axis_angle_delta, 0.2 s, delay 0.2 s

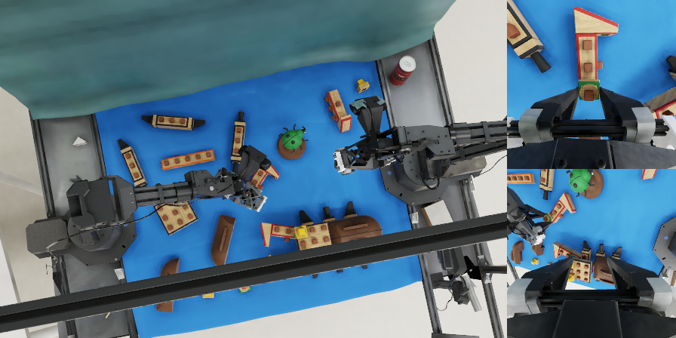R 10 -223 270, 3 31 -95, 6 -95 -31, 54. L 24 32 55, 6 -25 -97, -70 -70 14, 30. Camera -193 47 1399, 20 -3 -98, -18 -98 0

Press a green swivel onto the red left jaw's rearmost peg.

right position: 0.0 0.0 0.0; gripper: 5.6
left position: 0.3 -0.4 0.1; rotation: 0.99 -0.01 -0.13 3.7; gripper: 0.0
